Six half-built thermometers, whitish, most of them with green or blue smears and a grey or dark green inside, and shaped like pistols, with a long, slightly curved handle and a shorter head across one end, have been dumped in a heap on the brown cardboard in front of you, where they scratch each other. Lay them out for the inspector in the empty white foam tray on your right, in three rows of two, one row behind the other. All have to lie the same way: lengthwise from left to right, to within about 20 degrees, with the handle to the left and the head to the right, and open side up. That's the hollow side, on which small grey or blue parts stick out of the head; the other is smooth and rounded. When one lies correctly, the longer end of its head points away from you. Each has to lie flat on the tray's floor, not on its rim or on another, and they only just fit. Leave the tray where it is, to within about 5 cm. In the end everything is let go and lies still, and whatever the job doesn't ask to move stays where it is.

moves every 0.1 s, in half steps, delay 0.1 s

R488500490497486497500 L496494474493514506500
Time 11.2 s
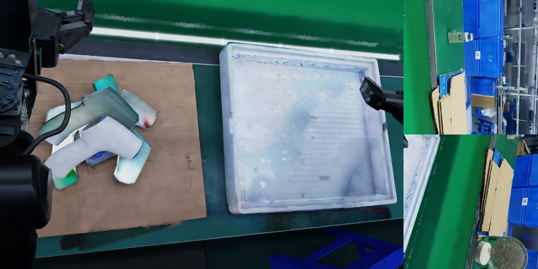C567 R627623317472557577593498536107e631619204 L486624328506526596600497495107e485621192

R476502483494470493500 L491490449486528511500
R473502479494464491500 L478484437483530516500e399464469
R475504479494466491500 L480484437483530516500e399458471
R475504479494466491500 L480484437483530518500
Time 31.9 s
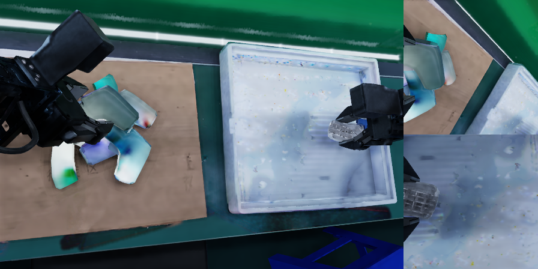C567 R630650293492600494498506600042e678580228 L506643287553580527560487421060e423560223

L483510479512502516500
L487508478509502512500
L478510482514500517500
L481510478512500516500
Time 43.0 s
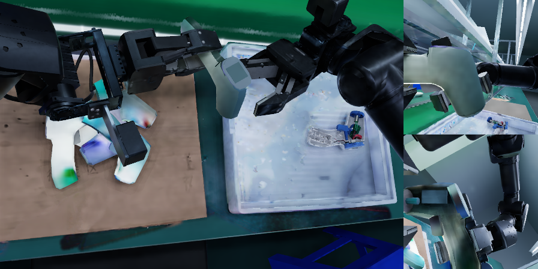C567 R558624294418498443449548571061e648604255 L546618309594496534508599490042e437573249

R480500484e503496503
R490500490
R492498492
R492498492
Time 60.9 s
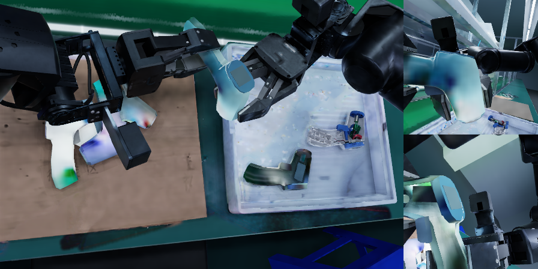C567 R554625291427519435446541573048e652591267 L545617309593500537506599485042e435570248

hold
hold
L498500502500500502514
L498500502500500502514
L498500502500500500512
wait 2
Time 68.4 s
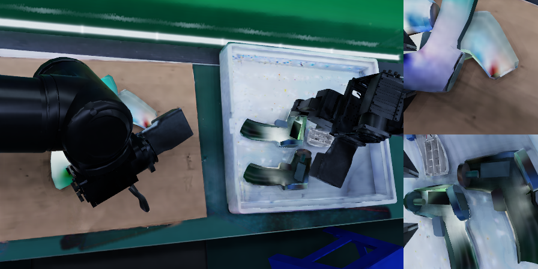C567 R612654301512597519406505535055e676570252 L510669276493597524554524419047e447581257

R490452508492510508500 L501462506
R489472505484518512500 L501452504
R494484511489514506500 L501462506
R493488508491508506500 L499470506
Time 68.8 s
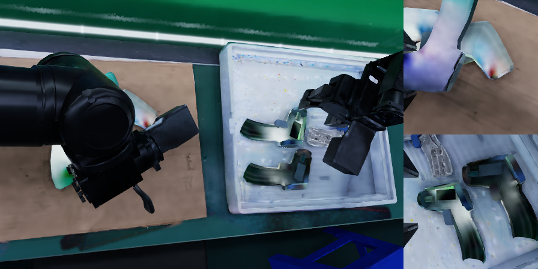C567 R610646301509599510409504542055e676567253 L510663276493597524554524419047e446578257

R493492506493508506500 L501470504
R495492507495508503500 L501472506
R495494503495506503500 L501476504
R495494503497504503500 L498480502e496478509
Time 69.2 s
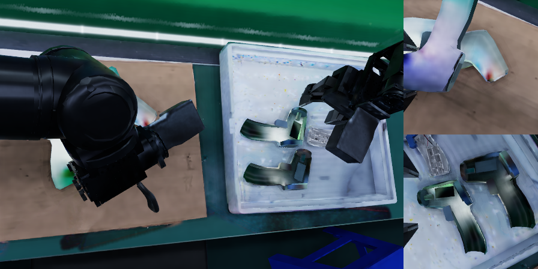C567 R609645301506600504412504547055e676567254 L510658276493597524554524419047e445576258

R495494503497504503500 L501484504e498478509
R497496503 L499486504
R497496503498502502500 L500486502
R496496501497504503500 L500486500
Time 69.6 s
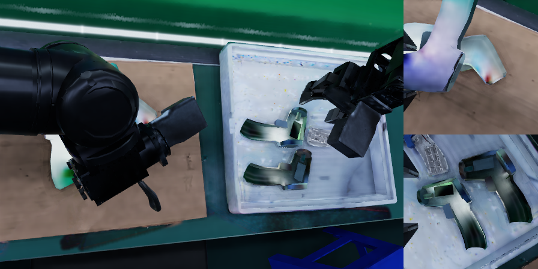C567 R609644302504600501413503549055e675567254 L510655276493597524554524419047e444573259

R497496503 L500488502
R497496503 L500492502
L500494502
L500496502
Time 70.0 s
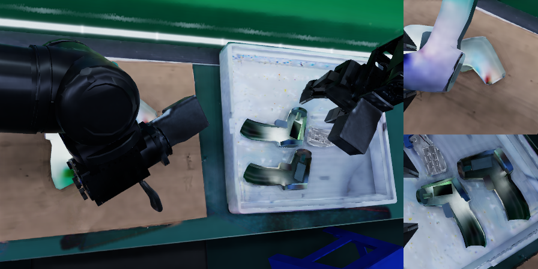C567 R609644302504600500414503551055e675567255 L510654276493597524554524419047e444572260

L500496502
hold
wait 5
R488494503489510505500 L514492507505506487490
R476486503478522511500 L529486512510512471490
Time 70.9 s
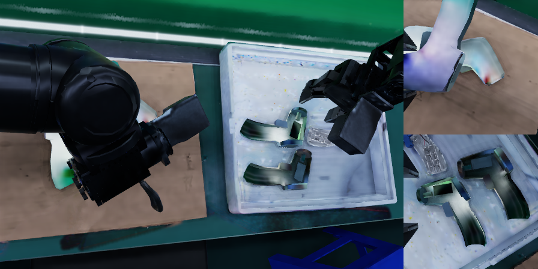C567 R607643301502600495415504553055e674567256 L511653277497596526553524419047e442572257

R472480510476526511500 L534482513513512466490
R474480510476524511500 L533482511514512468490
R472480510478524511500 L535482511513512466490
R474482510477524509500 L535482509511514467490
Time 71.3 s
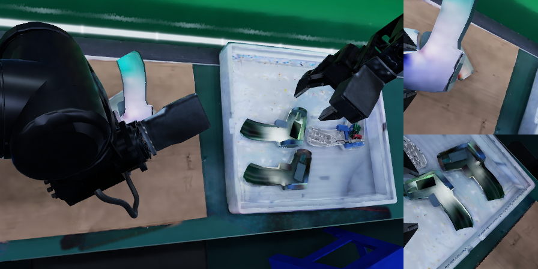C567 R602639302491597478426508567055e671570260 L519649281523591535550520416047e435571248

R471482508476524511500 L532482507512514469490
R471482508476524511500 L532484507513512466490
R473480508478524511500 L531486503511512467490
R473480508478524511500 L529490502510512469490
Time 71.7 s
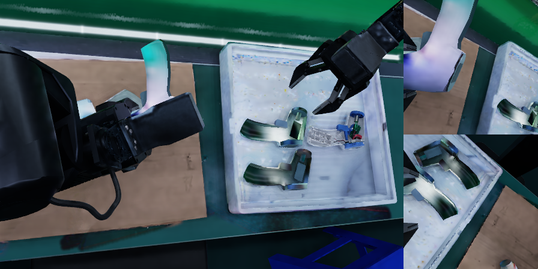C567 R596636303480591464436515575055e669571263 L526644284545580540546517413047e430569239

R473482508476524511500 L530488506512512469490
R473484506476524511500 L528492508510512469490
R473484506475524509500 L526492509510512469490
R473482506475524509500 L527492510512512469490
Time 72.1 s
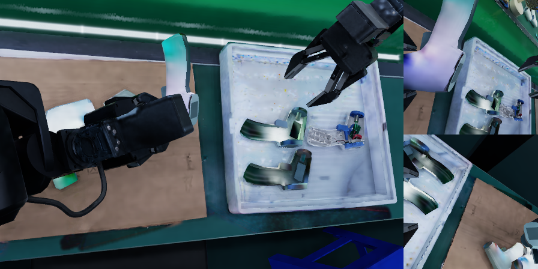C567 R590631304465582454448524582055e666573266 L533640287567562541541515410047e427569231

R471482506474526512500 L526494509510512469490
R473484506476526511500 L528494508510514469490
R473486508475524509500e492502510 L531492510512514469490
R473484506476524511500e490502510 L531494512512512469490
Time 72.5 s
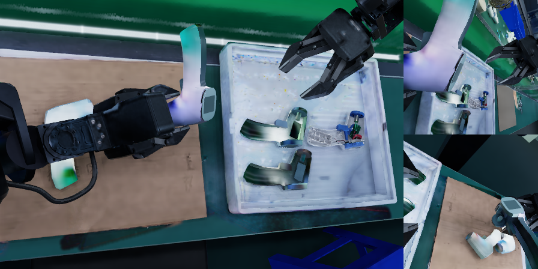C567 R584627304450568447461537584055e664575268 L540635290583540539536515408047e428573231

R473484508475524509500 L531494510512514469490e526536533
R473484508475524509500 L533492509512514469490e533540538
R471484508476526511500 L531492512512514469490
R473484508476526511500 L533490511514514468490
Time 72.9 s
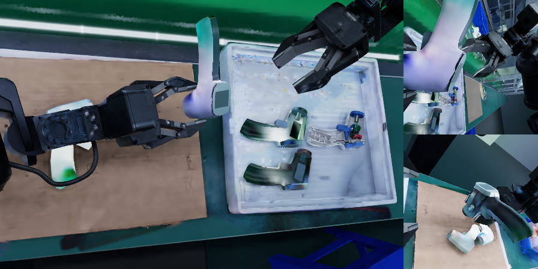C567 R578623305435554446472549582055e662576269 L546631292593515532530516406047e434581237

R475484506475524509504 L531494512514514468490
R475484506474524510500 L533492511512514469490
R473484506474524512500 L520500508506506482490
R473486506476526511500 L509506502
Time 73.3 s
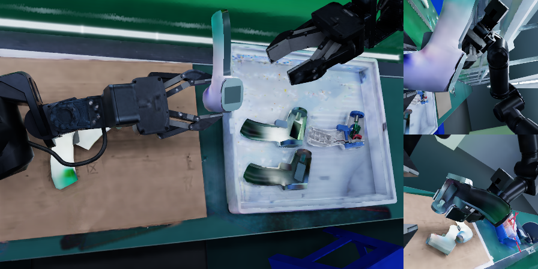C567 R572618307422538450482563576058e661579268 L552628295597491524525518405047e443591243

R475486506475526509500 L500504498
R477486505474524510500
R477488507475522509500
R481492506481518508500
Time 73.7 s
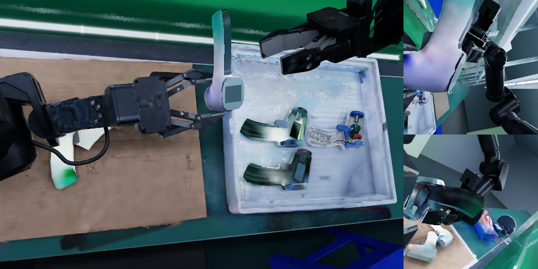C567 R566614308412523460489574566058e660583267 L553629295597490524525518405047e445592244

R484494503485516507500e495526485
R492500502491510504500e495520489
R494500499493506504500
R492498502492508502500
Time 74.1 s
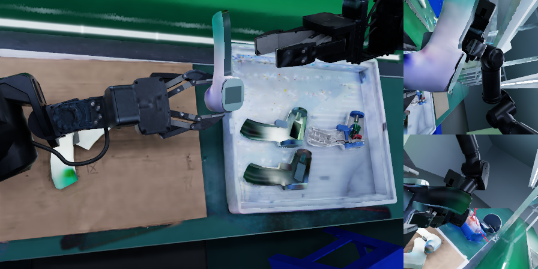C567 R563612309407515466491580559058e659587264 L553629295597490524525518405047e445592244

R492498502490508502500
R492498502491508504500
R492498502493508504500
R492498502492508502500
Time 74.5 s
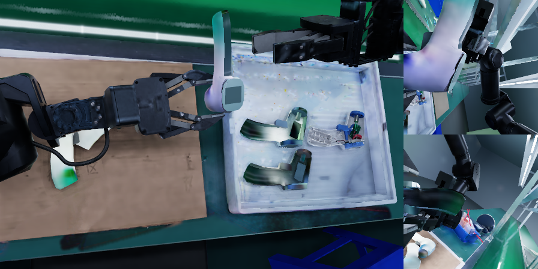C567 R561611309405511471493583555058e659588263 L553629295597490524525518405047e445592244

R496500501494506501500
hold
R500504500
hold
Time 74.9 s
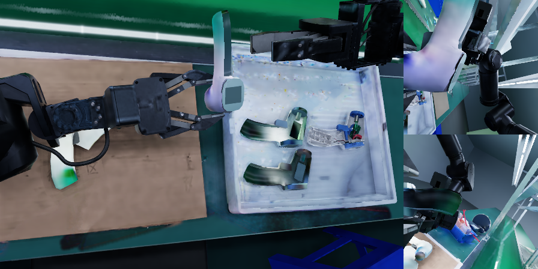C567 R561611309404509473493585553058e659589263 L553629295597490524525518405047e445592244

hold
R474502491502504498500
R454502486501506496500
R452500478502502498500
R475500487
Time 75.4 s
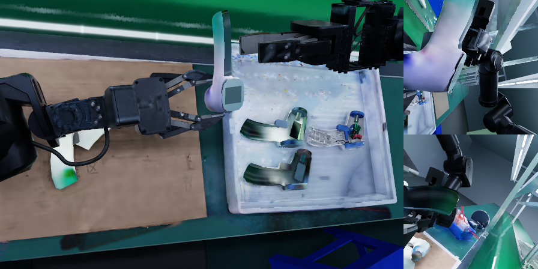C567 R555611307404512476497584554058e658591262 L553629295597490524525518405047e445592244

R478500493
R474504495
R474502491
R477504491
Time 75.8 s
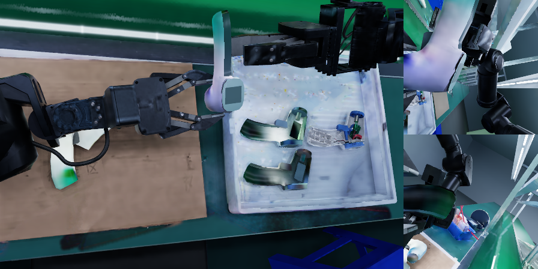C567 R550611306404512476497584554058e656592263 L553629295597490524525518405047e445592244

R484502493
R487502495
R489502496
R489502496
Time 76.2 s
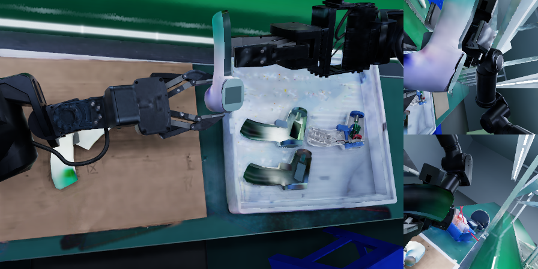C567 R547612305404512476497584554058e654594263 L553629295597490524525518405047e445592244

R489502496
R489502494
R489502496
R493502497500500500460
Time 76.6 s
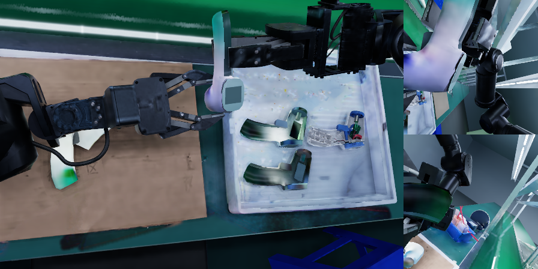C567 R545612305404512476497584554058e653594263 L553629295597490524525518405047e445592244

R498502498500500500460
R500502498500500500460
R500502498498500500460
R500502498498500500460
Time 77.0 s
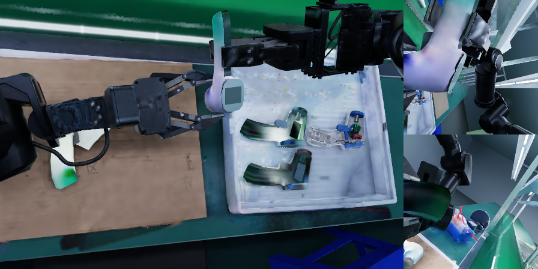C567 R544612305404512476497584554042e653595263 L553629295597490523525518405047e445592244

R500500498500500500460
hold
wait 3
L500500502498500500514
L500500502500500500514
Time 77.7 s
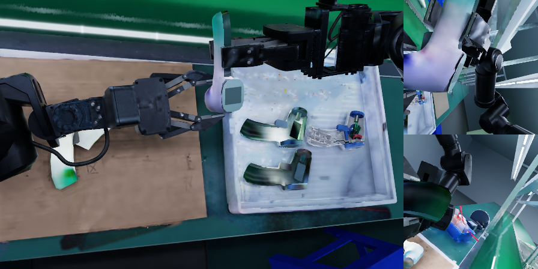C567 R544612304404512476498584554042e653595263 L553629295597490523525518405047e445592244

L500500500500500500512
hold
hold
hold
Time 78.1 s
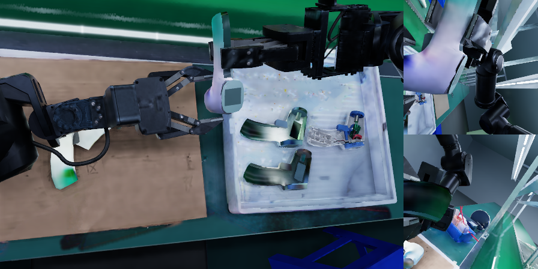C567 R544612304404512476497584554042e653595263 L553629295597490524525518405060e444592243

hold
L478502495
L457504489
L443508490
L444512488
R526512490506494490490 L456516487506506511500
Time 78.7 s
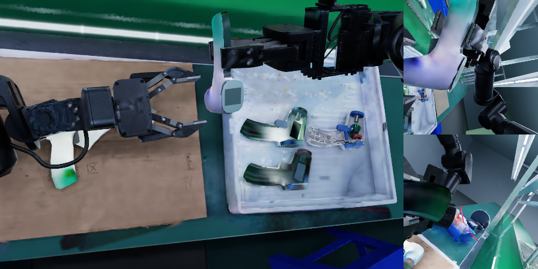C567 R544612304404512476497584554042e653594263 L545629293597489523524519405060e441590241

R553524480514488481490 L468518485513512522500
R546520486513492483490 L481510496512508518500
R546520484513492483490 L480506494512508518500
R556528477515488476490 L479512486513514524500
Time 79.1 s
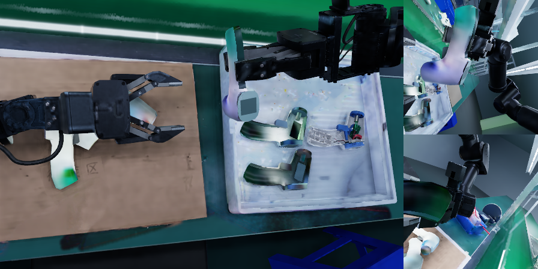C567 R552616301407524472502580560042e658590262 L539632290599500516515528405060e438586239

R546520484512490481490 L480506494512510518500
R546518484513490483490 L483504496512510516500
R558526477516488478490 L479510488515512521500
R548520483513492483490 L482506494512508518500
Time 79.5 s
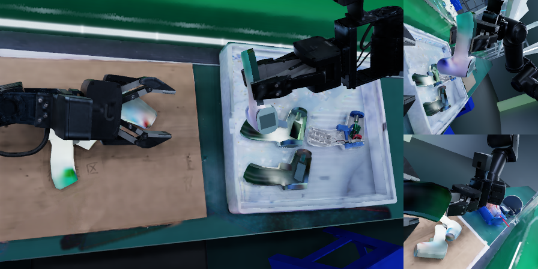C567 R562621298414539468508573568042e663585261 L535635287599513508502538407060e435581239

R546520484510490481490 L482506494512510518500
R556526477513488477490e523478485 L479510486515514521500
R546518484513492483490e519484484 L480506494512508516500
R545518482513492483490 L482506494512510516500
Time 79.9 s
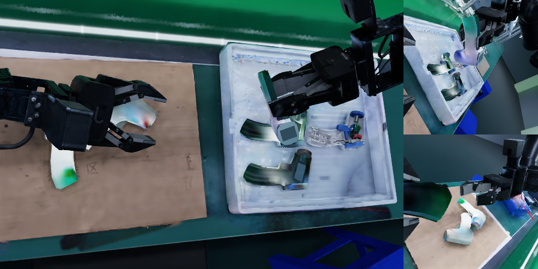C567 R573625294422554467512564575042e668580258 L531637285596526502489546412060e432577237

R558528477516488478490 L479512488515514523500
R545520482511490483490 L483506496512508518500
R545520482511490483490 L482502494512510516500
R557526479516488478490 L477510489515514521500
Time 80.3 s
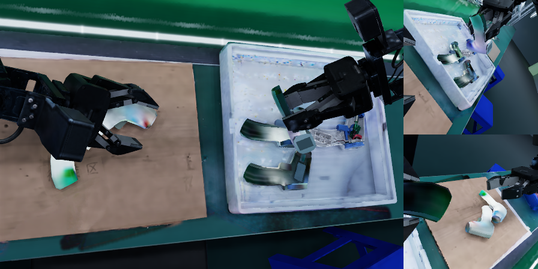C567 R582629291432566467514556582042e672575255 L527639283592539497476550417060e430573236

R548518483511492483490 L483504496512508516500
R547518481511490483490 L482504494512510516500
R559526479516488478490 L477510489515514523500
R545518480511492483490 L485504495512508518500
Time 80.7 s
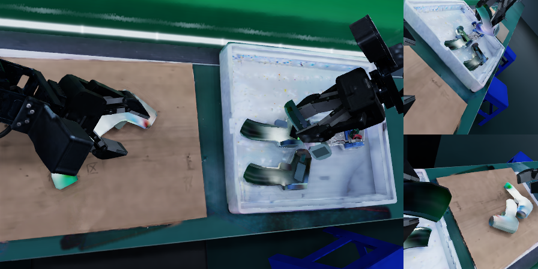C567 R594635287446579470515543589042e677569251 L522642280583555493459553426060e428569234

R545520480510490481490 L485502495512510516500
R559528479515488476490 L477510489515514521500
R545520480511492483490 L483506496512510516500
R547520479511490483490 L484504493512510516500e495480497
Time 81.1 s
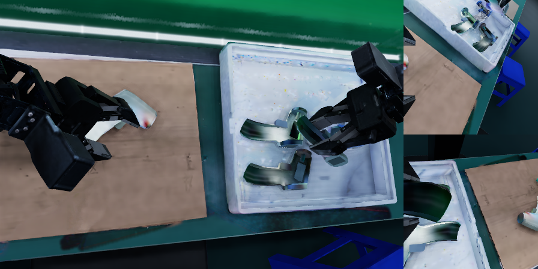C567 R603638284458587474514535593042e679564247 L519644279576565492448553433060e427567232

R558526477516488478490 L477510491517512523500
R546520476509492484490 L484504491512510516500
R546520476509490484490 L484504491512510516500
R559526479516488478490 L477512489515514523500
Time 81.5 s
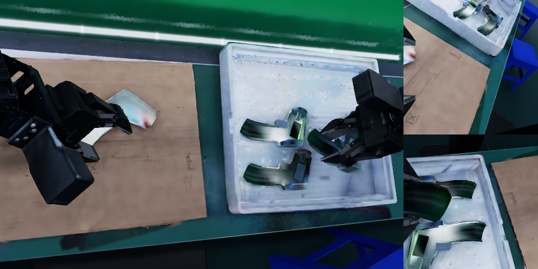C567 R613643281472594481510523597042e682558242 L514646277564576493434551444060e426564231

R544520478511492483490 L485506489510510516500
R545520474508492482490 L486506491512510516500
R558526477514488479490 L477512489515514521500
R545520474509490484490 L485506489509510514500
